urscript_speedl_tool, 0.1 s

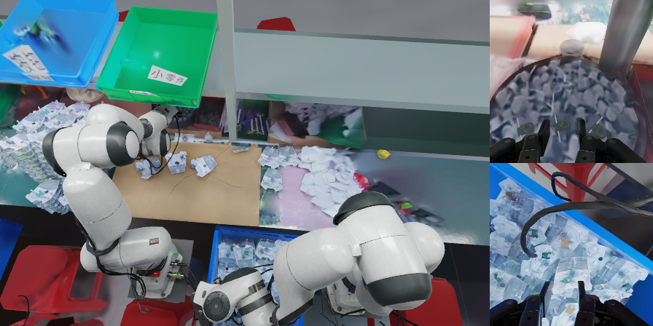R -65 1088 -67, 0 100 1, -46 0 89, 35. L -346 1042 742, 5 69 73, 100 -1 -7, 37. Camera 1155, 0 91 40, 100 0 0

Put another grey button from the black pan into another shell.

speedl(in_tool([0.000, 0.000, 0.000, 0.00, 0.00, 0.00]), a=5) # right
rq_move(157) # right
speedl(in_tool([-0.018, 0.000, 0.019, 0.00, 0.00, 0.00]), a=5) # left
rq_move(150) # left
